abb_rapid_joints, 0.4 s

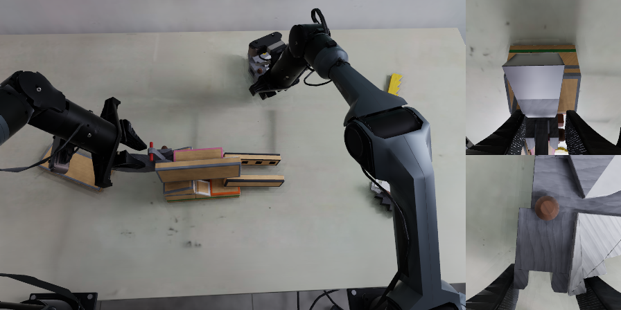R joints 16 144 -121 10 59 -19, 520 -121 31, 19 20 -96, 53 -85 -7, 42. L joints -6 95 -58 -35 60 -80, 284 162 143, 3 -50 -86, 100 4 1, 33. Camera 4 0 717, 44 -3 -90, -2 -100 2
T_ROB_R: MoveAbsJ [15.9,144.5,-120.7,9.7,58.7,-19.0], vmax, fine, tool0;
T_ROB_R: g_MoveTo 42.1;
T_ROB_L: MoveAbsJ [-5.9,94.9,-57.6,-35.4,59.7,-79.6], vmax, fine, tool0;
T_ROB_L: g_MoveTo 33.3;

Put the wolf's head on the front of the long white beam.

T_ROB_R: MoveAbsJ [16.0,142.3,-121.5,9.6,60.2,-18.6], vmax, fine, tool0;
T_ROB_R: g_MoveTo 0.0;
T_ROB_L: MoveAbsJ [-4.9,93.4,-58.6,-34.2,62.5,-81.0], vmax, fine, tool0;
T_ROB_L: g_MoveTo 33.2;
